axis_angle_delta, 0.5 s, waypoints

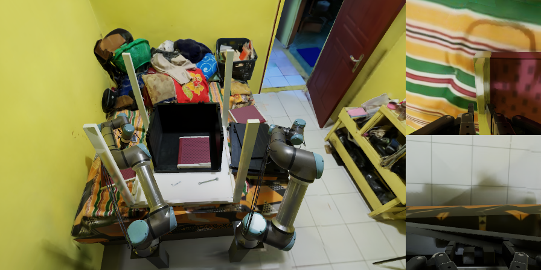R 549 -710 59, -10 8 -99, -99 -3 10, 66. L 710 584 9, 8 46 -88, -96 -19 -19, 21. Camera -314 -10 1328, 65 -5 -76, -7 -100 0

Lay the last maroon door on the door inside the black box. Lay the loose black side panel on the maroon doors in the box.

right position: 0.0 0.2 -0.3; rotation: -0.24 -0.31 0.92 0.2; gripper: 6.6
left position: -0.1 -0.1 -0.3; rotation: -0.41 0.91 -0.11 0.3; gripper: 2.1
